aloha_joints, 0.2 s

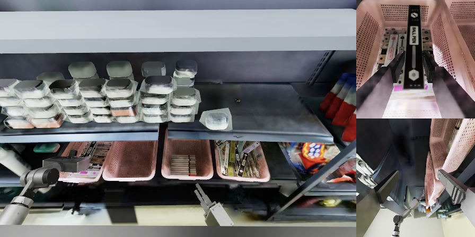R joints 83 -100 -103 -46 157 48 -86, 435 -76 161, 87 48 2, 2 0 -100, 60. L joints -88 -79 90 -88 -18 41 8, 627 488 111, 72 -7 -69, -8 -100 2, 25. Torso joints 666. Base. Camera 141 0 871, 71 1 -70, 1 -100 0
[-1.539, -1.384, 1.564, -1.544, -0.315, 0.711, 0.144, 0.27, 1.451, -1.751, -1.794, -0.804, 2.737, 0.844, -1.504, 0.65, 0.666, 0.000, 0.000, 0.000]

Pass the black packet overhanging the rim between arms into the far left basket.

[-1.540, -1.384, 1.565, -1.534, -0.315, 0.693, 0.144, 0.15, 1.451, -1.751, -1.794, -0.804, 2.737, 0.844, -1.504, 0.66, 0.666, 0.000, 0.000, 0.000]
